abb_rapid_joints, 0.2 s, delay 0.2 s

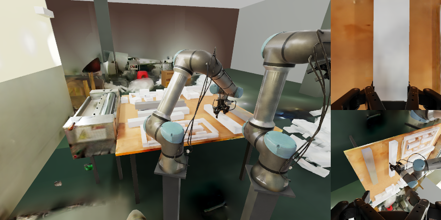R joints 16 -89 79 -44 -50 -98, 393 -494 432, 50 61 -61, -35 79 51, 88. L joints 52 -57 90 -123 -90 -64, 603 -70 37, 0 0 -100, -44 90 0, 60. Camera -648 123 597, 90 21 -39, 22 -98 -1
T_ROB_R: MoveAbsJ [16.0,-88.6,78.8,-44.0,-49.6,-98.3], vmax, fine, tool0;
T_ROB_R: g_MoveTo 87.5;
T_ROB_L: MoveAbsJ [52.1,-56.5,89.9,-123.4,-90.2,-64.2], vmax, fine, tool0;
T_ROB_L: g_MoveTo 60.2;

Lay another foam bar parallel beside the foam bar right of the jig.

T_ROB_R: g_MoveTo 87.6;
T_ROB_L: MoveAbsJ [52.0,-55.9,90.1,-123.9,-89.8,-64.4], vmax, fine, tool0;
T_ROB_L: g_MoveTo 87.6;
